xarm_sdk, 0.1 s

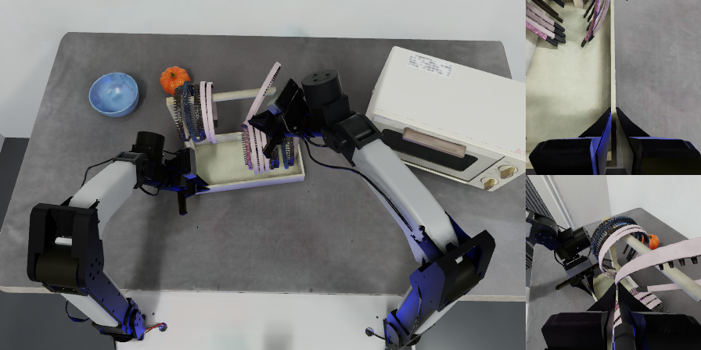R 392 28 261, 31 80 -51, 90 -42 -13, 1. L 332 157 34, 8 -64 -77, -99 -14 1, 5. Camera 4 0 929, 38 1 -93, 1 -100 -1
right.set_servo_cartesian([392.2, 27.8, 261.1, -166.3, -58.0, 53.2])
right.set_gripper_position(14)
left.set_servo_cartesian([331.8, 156.7, 33.7, 179.4, -40.1, -81.6])
left.set_gripper_position(52)

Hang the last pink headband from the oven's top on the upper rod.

right.set_servo_cartesian([392.9, 54.6, 230.5, -192.5, -55.2, 85.9])
right.set_gripper_position(0)
left.set_gripper_position(0)
